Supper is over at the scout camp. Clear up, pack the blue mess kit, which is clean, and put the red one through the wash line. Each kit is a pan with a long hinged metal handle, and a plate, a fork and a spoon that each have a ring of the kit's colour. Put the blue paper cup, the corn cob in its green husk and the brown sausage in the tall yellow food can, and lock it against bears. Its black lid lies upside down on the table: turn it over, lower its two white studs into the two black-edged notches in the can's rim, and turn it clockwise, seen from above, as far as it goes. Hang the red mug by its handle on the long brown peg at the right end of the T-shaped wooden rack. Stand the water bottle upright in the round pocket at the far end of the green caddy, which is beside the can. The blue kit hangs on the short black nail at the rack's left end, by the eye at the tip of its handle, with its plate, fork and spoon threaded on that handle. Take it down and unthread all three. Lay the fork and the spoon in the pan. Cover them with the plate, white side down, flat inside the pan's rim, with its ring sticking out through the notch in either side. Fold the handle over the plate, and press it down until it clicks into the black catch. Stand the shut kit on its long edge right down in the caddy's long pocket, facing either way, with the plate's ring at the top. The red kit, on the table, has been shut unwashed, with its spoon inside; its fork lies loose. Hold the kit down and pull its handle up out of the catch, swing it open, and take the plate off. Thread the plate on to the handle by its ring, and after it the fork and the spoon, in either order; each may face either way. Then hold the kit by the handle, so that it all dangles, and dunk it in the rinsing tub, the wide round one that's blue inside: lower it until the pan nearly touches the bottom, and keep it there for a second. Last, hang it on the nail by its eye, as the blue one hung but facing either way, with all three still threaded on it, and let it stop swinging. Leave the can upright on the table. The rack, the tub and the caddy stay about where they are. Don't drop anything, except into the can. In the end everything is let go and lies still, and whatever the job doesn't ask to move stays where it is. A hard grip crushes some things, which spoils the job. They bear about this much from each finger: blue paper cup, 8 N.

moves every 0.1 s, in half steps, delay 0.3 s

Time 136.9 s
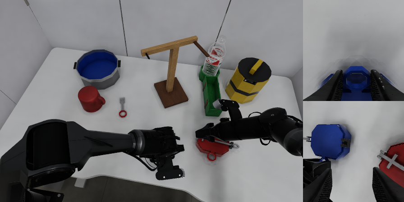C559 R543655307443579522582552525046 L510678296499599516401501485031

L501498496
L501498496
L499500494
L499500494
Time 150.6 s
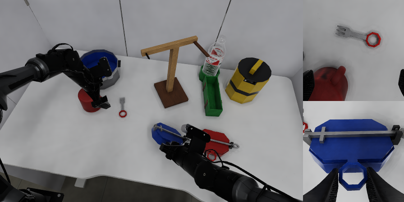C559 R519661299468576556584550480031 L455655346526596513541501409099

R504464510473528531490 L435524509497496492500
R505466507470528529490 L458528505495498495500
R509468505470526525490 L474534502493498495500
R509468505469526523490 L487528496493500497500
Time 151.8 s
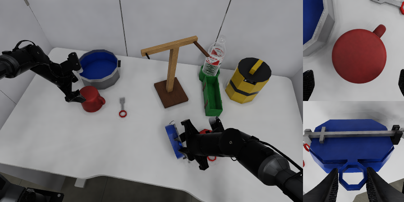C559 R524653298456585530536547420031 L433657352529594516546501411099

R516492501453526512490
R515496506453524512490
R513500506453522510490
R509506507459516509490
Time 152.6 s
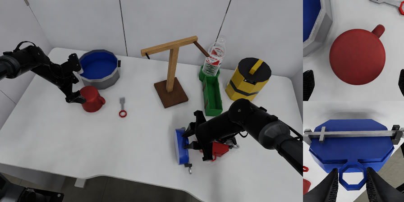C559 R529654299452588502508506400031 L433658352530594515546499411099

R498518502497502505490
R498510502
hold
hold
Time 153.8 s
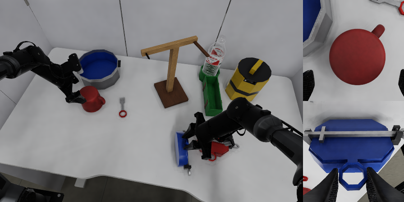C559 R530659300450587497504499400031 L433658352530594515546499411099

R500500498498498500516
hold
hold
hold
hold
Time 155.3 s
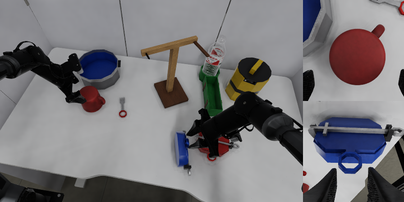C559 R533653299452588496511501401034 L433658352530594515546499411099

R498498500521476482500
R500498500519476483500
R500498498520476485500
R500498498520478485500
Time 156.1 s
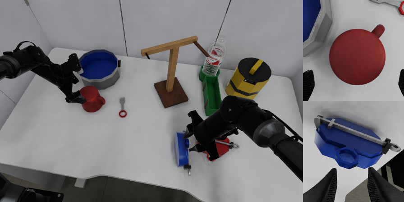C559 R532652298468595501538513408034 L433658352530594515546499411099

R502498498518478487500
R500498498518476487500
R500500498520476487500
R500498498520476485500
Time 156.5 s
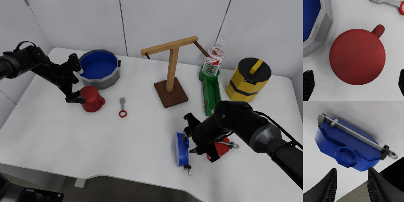C559 R531652297475597505549517415034 L433658352530594515546499411099

R500498498520476487500
R500498498520476487500
R500498500520474487500
R500496500520474487500
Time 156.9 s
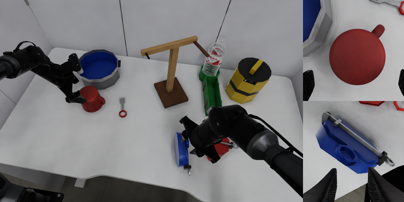C559 R531652296481598509561519423034 L433658352530594515546499411099

R500496500520472485500
R500496500520472485500
R500496502520472485500
R500496502522470486500
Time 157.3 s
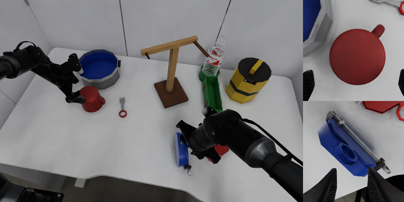C559 R531652295487598515572520433034 L433658352530594515546499411099

R498494502522468486500
R498494502522468484500
R496494503524466484500
R496494503524464484500
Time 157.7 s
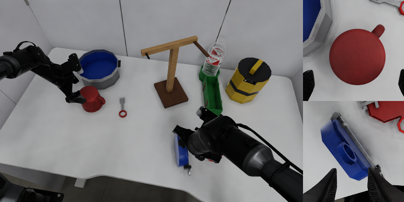C559 R531652295492597521582518446034 L433658352530594515546499411099

R496492503526462484500
R496492503525460482500
R496492503527458481500
R495490505527456479500
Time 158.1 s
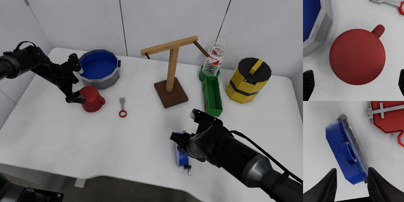C559 R531652295497595530592515464034 L433658352530594515546499411099

R495490505525460482500
R494490503524462484500
R494492503518470489500
R494492503515476491500
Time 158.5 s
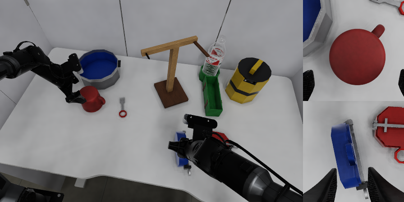C559 R531652295500591540599506485034 L433658352530594515546499411099

R494492501510484496500
R494494501508490499500
R494496499504494501500
R494496499504494501500
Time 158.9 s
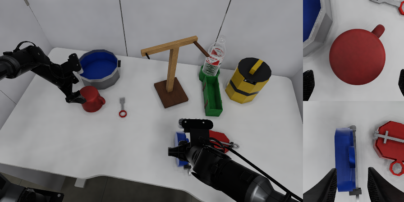C559 R532651295501588547600500499034 L433658352530594515546499411099

R494496499505494503500
R494496499505496503500
R494496501
R496498501
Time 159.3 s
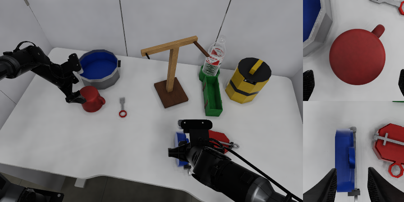C559 R531651295501588548600499502034 L433658352530594515546499411099

hold
hold
hold
hold
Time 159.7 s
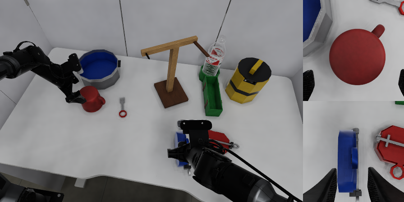C559 R531650295499587550600499503034 L433658352530594515546499411099

R502512512498500500494
R506524523498502502494
R505540532498502502494
R506552536
R505548528
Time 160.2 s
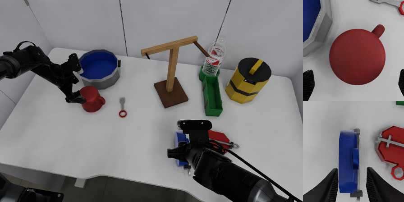C559 R530651296498586550600501503030 L433658352530594515546499411099

R504540522
R504524513
R505516507
R505510503498502498494
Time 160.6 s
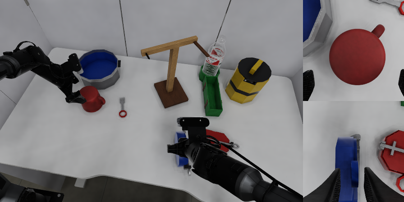C559 R531657301497587550600501504026 L433658352530594515546499411099

R504508501498502498494
R506508501498502498488
R506508501498502498488
R504506501498502498491
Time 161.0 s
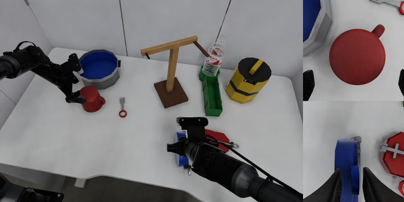C559 R531659302497586550600502504022 L433658352530594515546499411099

R502504500500502500494
R502504500500500500495
R502502500500500500495
R500502500498500500495
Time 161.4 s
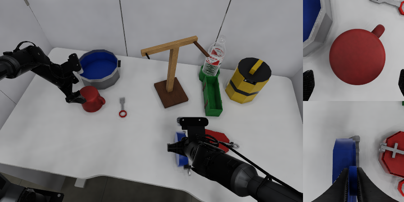C559 R531659302497587550600501503008 L433658352530594515546499411099

R502502500498500500504
R502502500
R500502498
hold
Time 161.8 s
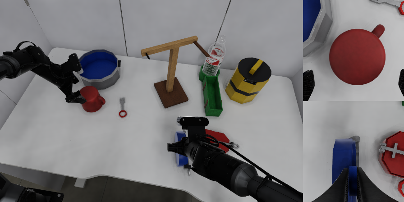C559 R531659302497587550600502503008 L433658352530594515546499411099

hold
R500484500
R502466500
R508446513500502498500
R514426526
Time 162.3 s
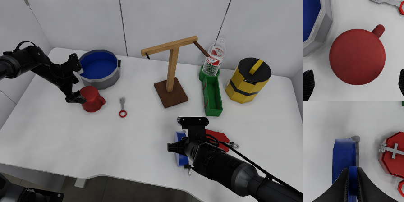C559 R531659302497587550600502503008 L433658352530594515546499411099

R526414560506504499500
R537412585506506501500
R548418604506506501500
R557430610504504497500
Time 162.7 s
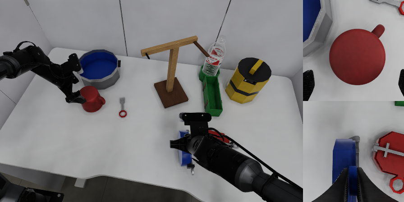C559 R533656302500589546600499501008 L433658352530594515546499411099

R567440612
R574444613504500497500
R580450612
R584454612507498503500
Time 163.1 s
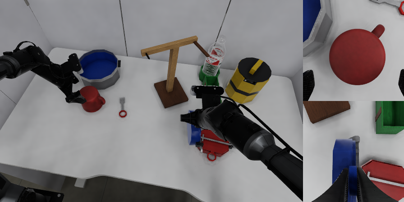C559 R543645320503589546600499496008 L433658352530594515546499411099

R583462606509498503500
R578466605509496503500
R565468601511496502500
R555468598511498502500
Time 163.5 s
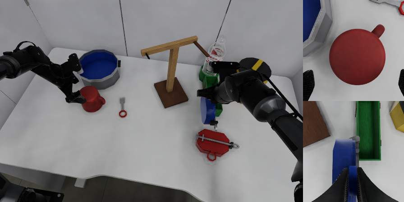C559 R557642338503589545600499495008 L433658352530594515546499411099

R531462586511500502500
R515458577510500500500
R497470557510500500500
R489482542510500500500
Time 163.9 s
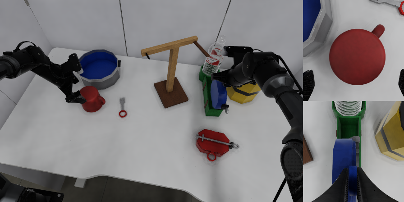C559 R569642354502589545600500496008 L433658352530594515546499411099

R488502526510500500500
R491512518510500500500
R488514516512500500500
R486518514510500500500
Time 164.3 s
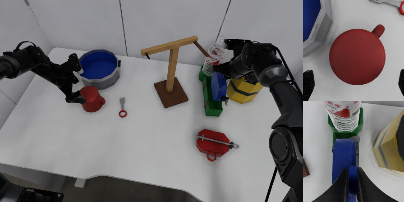C559 R570645361502589545600500495008 L433658352530594515546499411099

R484510515510498500500
R482502515512498498500
R484492513510498498500
R488484510508500499500
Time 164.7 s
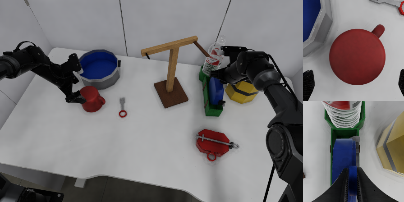C559 R570652362502589545600501495008 L433658352530594515546499411099

R492472512510500498500
R491472510510498498500
R491472510510498498500
R491472510510498498500
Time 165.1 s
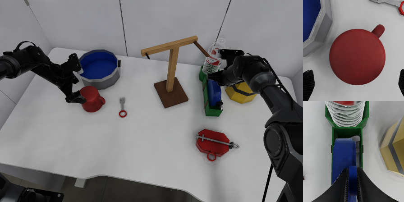C559 R569655362502589546600501495008 L433658352530594515546499411099

R491474510508498499500
R495476509506500501500
R499480506
R501484506
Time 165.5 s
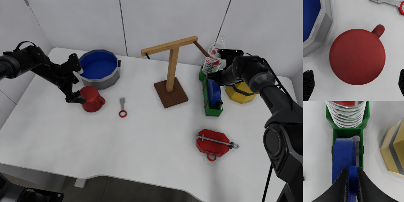C559 R568655362502588547600500495008 L433658352530594515546499411099

R501486504
R501490504
R502496502
hold
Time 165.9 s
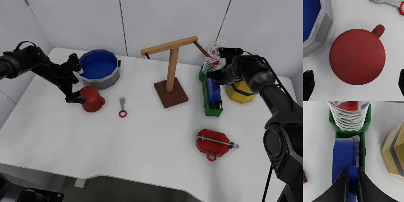C559 R568653363502587548600500495008 L433658352530594515546499411099

hold
hold
hold
hold
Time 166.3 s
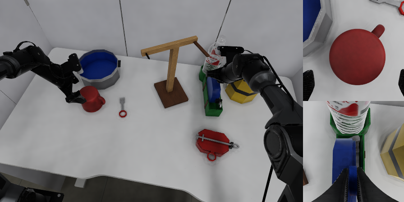C559 R568652364502587549600500495008 L433658352530594515546499411099

R500508498
R500516500500498498500
R500522500
R500528500
R500536500
R500540500
R500542498
R502540498
R502532498
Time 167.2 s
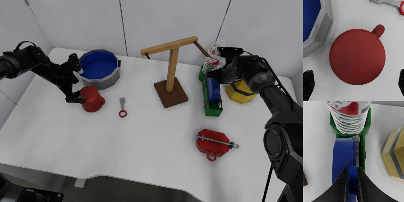C559 R567653364502586550600500496008 L433658352530594515546499411099

R502524498
R502520498
R502518498
R502516498
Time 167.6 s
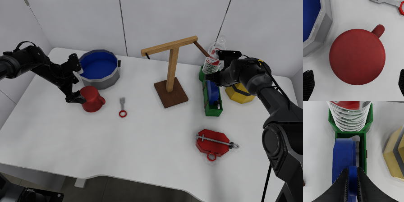C559 R567657364502587550600501496008 L433658352530594515546499411099

R502510498
R500508498
R500508498
R499508496
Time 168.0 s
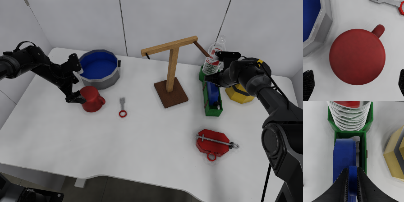C559 R567658364502586550600500496008 L433658352530594515546499411099

R502506498
R502506498
R500506498
R500504498
R500504498
R500504498
R500504498
R500504498
R502504498
R502504498
R500504498
R500504498
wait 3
R500502498498500500521
R500502498498500500521
R500500500500500500512
R498490502
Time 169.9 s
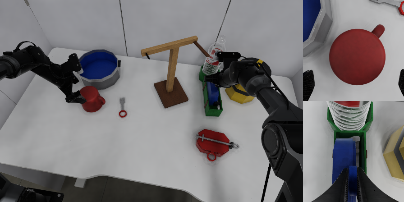C559 R568658364502587550600500496012 L433658352530594515546499411099

R498488502
R500488502
R501476494
R500462486
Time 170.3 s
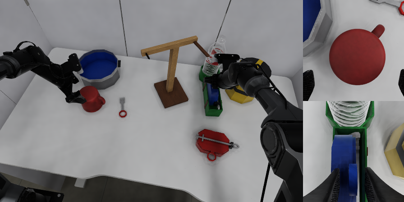C559 R568660363502587549600500496028 L433658352530594515546499411099

R499442468504500501532
R496426454506500501532
R493428434521496505518
R491434422536494506500
R481438410552492508500
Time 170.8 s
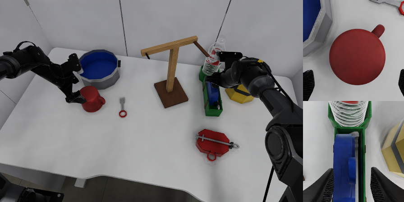C559 R568654360502587550600500496049 L433658352530594515546499411099

R472432407564494506500
R470426404567496503500 L507514503
R464424405567498501500 L515526504
R460424403567500499500 L521550507
